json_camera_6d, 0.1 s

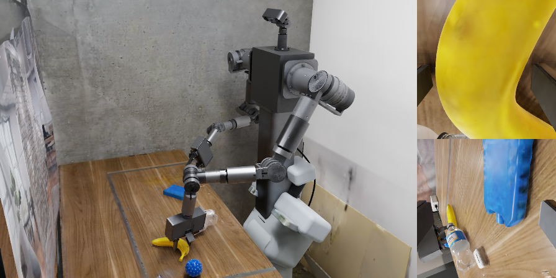R -90 149 2176, -49 71 -50, 28 67 69, 65. L -103 416 1683, -15 84 53, -81 21 -55, 59. Camera 989, 0 -94 -34
{"right": {"position": [-0.090, 0.149, 2.176], "rotation": [-0.823, -0.200, 0.532, 0.280, 0.672, 0.686], "gripper": 0.065}, "left": {"position": [-0.103, 0.416, 1.683], "rotation": [0.570, 0.508, -0.646, -0.808, 0.206, -0.551], "gripper": 0.059}}

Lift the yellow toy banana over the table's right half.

{"right": {"position": [-0.090, 0.149, 2.176], "rotation": [-0.823, -0.200, 0.532, 0.280, 0.672, 0.686], "gripper": 0.065}, "left": {"position": [-0.103, 0.416, 1.683], "rotation": [0.570, 0.508, -0.646, -0.809, 0.205, -0.552], "gripper": 0.022}}
